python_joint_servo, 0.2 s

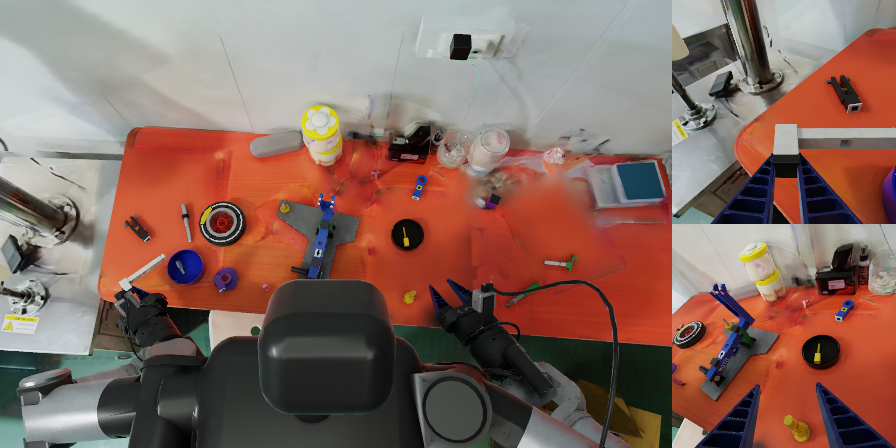R joints 73 -75 -10 -139 -48 -22 -77, 225 -278 214, 82 42 -39, 32 -90 -30, 50. L joints 4 69 -62 -114 -42 88 -40, 245 494 77, 69 63 -36, 64 -76 -10, 20. Camera 41 -34 1244, 31 0 -95, -1 -100 0
right.servo_j([1.275, -1.311, -0.173, -2.422, -0.841, -0.392, -1.337])
right.gripper.move(0.050)
left.servo_j([0.063, 1.206, -1.081, -1.997, -0.731, 1.532, -0.705])
left.gripper.move(0.020)

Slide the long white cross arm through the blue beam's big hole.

left.servo_j([0.026, 1.346, -1.045, -2.263, -0.577, 1.530, -0.540])
left.gripper.move(0.000)
